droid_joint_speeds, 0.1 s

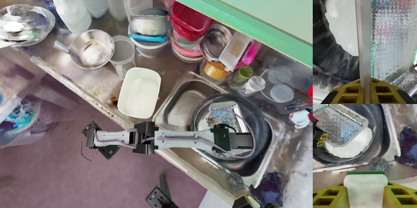R joints -41 61 63 -58 -26 -33, 243 -344 244, 66 0 -75, 0 -100 0, 30. L joints -49 147 140 -61 -5 -102, 393 -201 77, 30 -22 -93, 75 -55 38, 2. Camera 179 -7 776, 20 19 -96, 67 -74 -1

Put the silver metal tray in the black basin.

[0.00, 0.00, 0.00, 0.00, 0.00, 0.00, 1.00, -0.01, 0.39, 0.40, -0.17, 0.04, -0.01, 1.00]
